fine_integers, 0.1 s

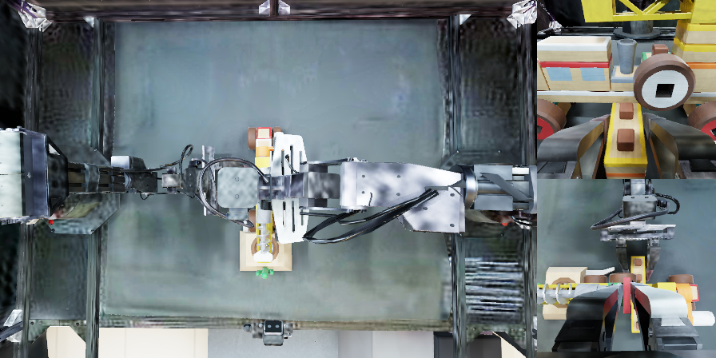R 3 20 211, -1 51 -86, 100 1 0, 6. L 27 58 35, 4 -97 -25, -100 -4 0, 31. Camera -1 1 700, 4 2 -100, 1 -100 -2
311,2009,21063,-19019,-19280,-5223,620,2717,5757,3462,14221,-13705,11039,3058

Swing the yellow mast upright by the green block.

-332,2073,21596,-19113,-19731,-6016,0,2728,5756,3473,14238,-13680,11025,0
